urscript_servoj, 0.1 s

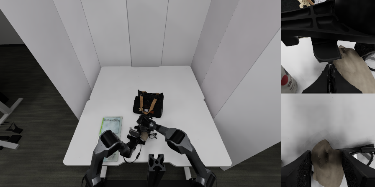R joints 44 134 -107 -12 66 61, 346 21 39, 14 -6 -99, -17 -98 4, 51. L joints -49 116 -32 -27 -54 4, 324 58 31, 79 -36 -50, -40 -92 4, 0. Camera -126 27 973, 69 2 -72, 1 -100 -2
servoj([0.7766, 2.3327, -1.8611, -0.2020, 1.1491, 1.0708]) # right
rq_move(125) # right
servoj([-0.8513, 2.0290, -0.5602, -0.4714, -0.9414, 0.0659]) # left
rq_move(255) # left

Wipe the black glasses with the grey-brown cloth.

servoj([0.7613, 2.3125, -1.8227, -0.2000, 1.1217, 1.0528]) # right
rq_move(152) # right
servoj([-0.8506, 2.0434, -0.5541, -0.4661, -0.9063, 0.0646]) # left
